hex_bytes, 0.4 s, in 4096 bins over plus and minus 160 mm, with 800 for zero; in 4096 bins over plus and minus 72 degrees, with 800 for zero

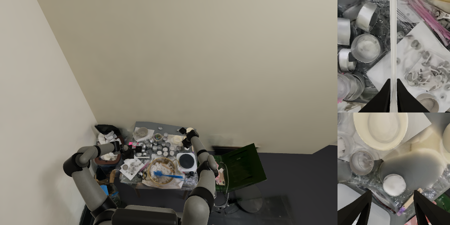R 176 1108 640, -16 97 19, 76 0 65, 53. L -229 1123 532, 30 95 2, 6 0 -100, 8. Camera 1177, 2 76 65, 100 -3 0

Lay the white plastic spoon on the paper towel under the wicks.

7CE8078858007FB8036638037EE7F7800800800FFF
